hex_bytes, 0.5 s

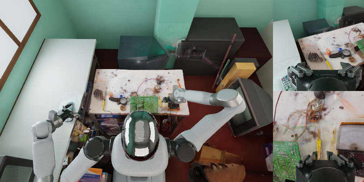R 231 1236 595, -26 93 25, 96 26 2, 27. L -439 1025 456, 34 57 75, 90 2 -43, 102. Camera 1298, -1 87 50, 100 1 0

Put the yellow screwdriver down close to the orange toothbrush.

82380382A8058027E7BAD800800800800800800000
